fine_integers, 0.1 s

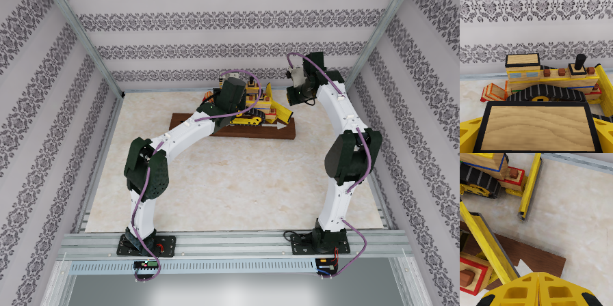R 520 -243 189, 53 15 -83, 29 -96 1, 0. L 510 2 236, 91 -6 -41, -7 -100 0, 63. Camera -102 2 848, 49 1 -87, -1 -100 -1
52047,-24327,18878,-29040,-4323,-8740,0,50978,193,23596,26111,-890,16790,6295

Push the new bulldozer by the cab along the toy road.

52076,-24398,18561,-29001,-4354,-8896,0,50963,220,23568,26146,-901,16753,2222
